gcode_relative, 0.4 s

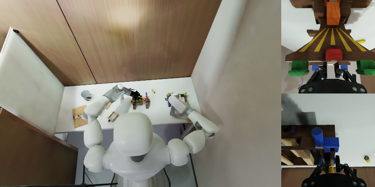R 538 -320 56, 51 -2 -86, 4 100 0, 14. L 550 -50 111, 0 -72 -70, 100 -1 1, 16. Camera -136 -29 1298, 52 -2 -85, -7 -100 -3

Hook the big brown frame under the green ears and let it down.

T1 G91 G1 X4.6 Y-0.3 Z-8.0 A0.0 B0.3 C0.0 S0.0
T2 G91 G1 X-0.6 Y11.9 Z10.1 A0.3 B0.0 C-0.2 S31.2
